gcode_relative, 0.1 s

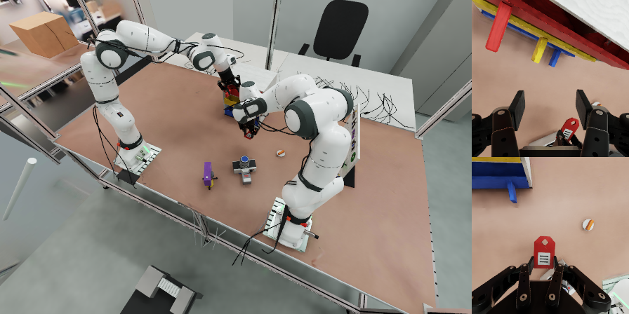R 328 -119 151, 0 -8 -100, -15 -99 8, 48. L 486 58 309, 18 -29 -94, 34 -88 34, 58. Camera -466 -403 1069, 53 25 -81, 43 -90 0

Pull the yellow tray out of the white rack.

T1 G91 G1 X7.4 Y-9.6 Z3.1 A0.0 B-0.1 C-1.2 S8.2
T2 G91 G1 X3.4 Y-6.4 Z-6.1 A1.4 B-1.5 C-1.2 S54.3
